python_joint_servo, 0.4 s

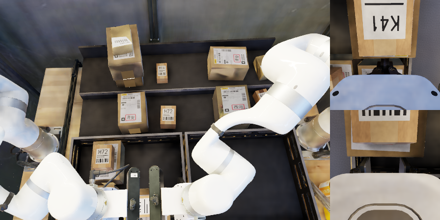R joints 167 -31 -133 82 -40 52 50, -256 28 177, 0 26 -97, 100 2 1, 49. L joints 3 -15 -43 40 -4 42 -36, -259 200 178, 1 -19 -98, -100 0 -1, 0. Camera -321 50 988, 43 0 -90, -4 -100 -2
right.servo_j([2.922, -0.537, -2.320, 1.433, -0.694, 0.904, 0.879])
right.gripper.move(0.049)
left.servo_j([0.049, -0.270, -0.749, 0.707, -0.076, 0.736, -0.628])
left.gripper.move(0.000)

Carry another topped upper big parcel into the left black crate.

right.servo_j([2.976, -0.625, -2.404, 1.405, -0.789, 0.799, 0.951])
right.gripper.move(0.048)
left.servo_j([0.113, -0.107, -0.825, 0.636, 0.100, 0.548, -0.773])
